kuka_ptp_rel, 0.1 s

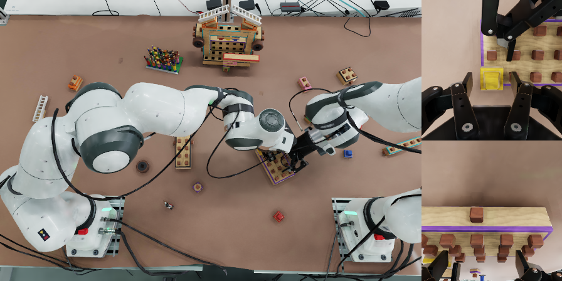R joints 21 10 16 -156 86 139 19, 206 -200 44, -31 63 -71, -90 -44 0, 88. L joints -47 44 -25 -96 28 141 -22, 253 -142 54, 6 -11 -99, -90 -43 0, 56. Camera -49 58 1044, 33 1 -95, 1 -100 -1

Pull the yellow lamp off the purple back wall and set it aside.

R: PTP_REL {A1 0.00, A2 0.00, A3 -0.01, A4 0.03, A5 -0.06, A6 -0.01, A7 0.06}
L: PTP_REL {A1 -0.04, A2 0.03, A3 0.05, A4 0.00, A5 -0.02, A6 0.05, A7 0.01}
